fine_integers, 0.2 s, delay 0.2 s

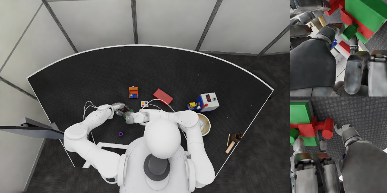R 341 180 56, 25 -4 -97, -17 -99 0, 35, tips -53 -75 197, -50 -118 197, -28 -79 95, -8 -80 88, 11 -86 81. L 398 214 56, -33 -65 -69, 94 -17 -29, 17, tips -46 86 188, -46 113 190, -26 85 90, -5 87 85, 13 92 75. Camera 33 53 1293, 40 2 -92, 6 -100 0
34114,18011,5630,30858,-2643,4049,3518,-5330,-7456,19686,-5027,-11799,19687,-2809,-7881,9465,-759,-8047,8843,1128,-8639,8091,39842,21427,5628,19391,18272,-10785,1658,-4614,8606,18799,-4628,11315,18965,-2645,8464,9041,-499,8715,8463,1272,9214,7505

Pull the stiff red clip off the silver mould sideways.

34651,17983,4083,30860,-2671,4090,683,-4883,-8323,19386,-4730,-10951,19430,-2814,-7889,9456,-759,-8047,8843,1128,-8639,8091,39849,21416,5629,19410,18273,-10777,482,-4631,8571,18814,-4623,11306,18962,-2645,8464,9041,-498,8714,8464,1270,9217,7502
